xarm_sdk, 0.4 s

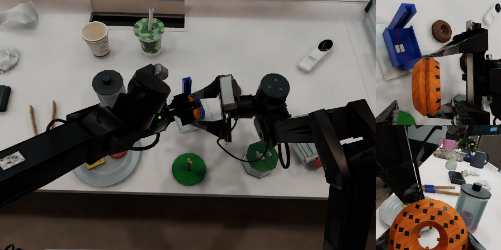R 365 -24 141, -9 100 0, 99 8 14, 64. L 340 5 171, 57 -47 -68, 0 -82 57, 49. Camera 8 -6 737, 47 -1 -88, 1 -100 2
right.set_servo_cartesian([364.7, -23.8, 141.3, 88.3, -82.2, -173.5])
right.set_gripper_position(616)
left.set_servo_cartesian([340.0, 4.6, 171.4, 140.3, -27.8, 21.3])
left.set_gripper_position(472)

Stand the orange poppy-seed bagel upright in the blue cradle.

right.set_servo_cartesian([364.6, -23.9, 141.3, 88.6, -82.3, -173.8])
right.set_gripper_position(572)
left.set_servo_cartesian([349.6, -3.4, 161.2, 140.0, -27.9, 21.3])
left.set_gripper_position(469)
